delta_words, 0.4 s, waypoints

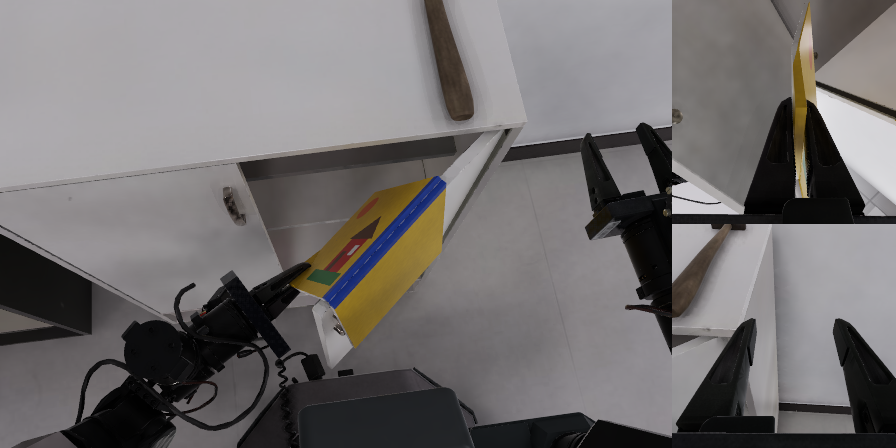R 256 488 235, -19 9 98, 98 0 19, 49. L -39 676 155, 79 0 61, -53 -50 68, 5. Camera 544, 0 95 30, 100 0 0

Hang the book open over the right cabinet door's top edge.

R right 0 open 1 L down 13 away 1 tipnear 1 tipleft 1 close 5
